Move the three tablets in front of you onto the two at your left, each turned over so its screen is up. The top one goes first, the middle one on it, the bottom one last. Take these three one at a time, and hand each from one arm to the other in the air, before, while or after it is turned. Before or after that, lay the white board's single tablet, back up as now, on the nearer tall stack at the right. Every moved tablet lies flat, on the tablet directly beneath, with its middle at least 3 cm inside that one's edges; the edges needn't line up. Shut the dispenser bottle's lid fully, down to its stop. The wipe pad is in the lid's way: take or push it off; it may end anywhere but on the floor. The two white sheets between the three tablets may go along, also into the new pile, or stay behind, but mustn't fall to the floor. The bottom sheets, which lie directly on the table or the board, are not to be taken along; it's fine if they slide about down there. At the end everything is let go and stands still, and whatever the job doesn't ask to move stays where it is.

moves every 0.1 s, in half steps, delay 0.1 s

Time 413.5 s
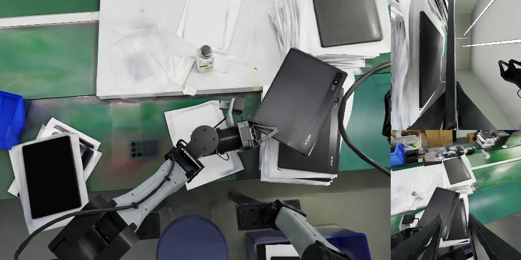C579 R579580278518564575598498478046 L548632275598497519498400496005

R500512504496498505500 L542530483508498497496
R498512506 L535526489508496497496
R498512506 L532522492509496495496
R498512506 L534522493509496495496
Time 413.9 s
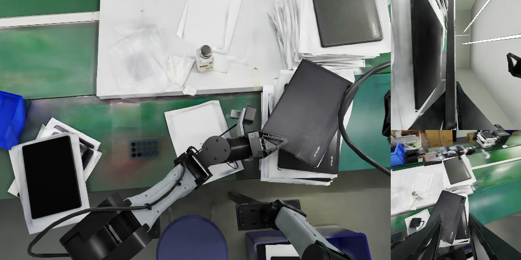C579 R579580278517564575598499478046 L554634270598496517497400495005

R498512506 L534526493508496497496
R498512506 L533524490507498499496
R498512506 L530520491508498497496
R498512506 L528518495508498497496
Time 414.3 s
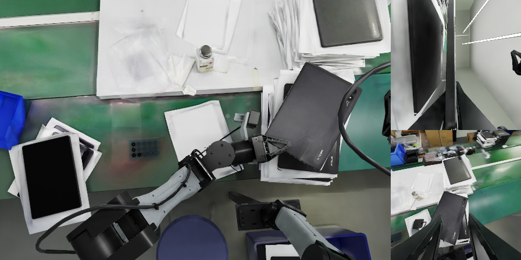C579 R579580278517565574598499478046 L556636268598496517497400494005

R498510504 L528516495507498494496
R498506504 L528518495506498496496
R499504502 L525514498506498496496
R501504503 L521512502506498496496
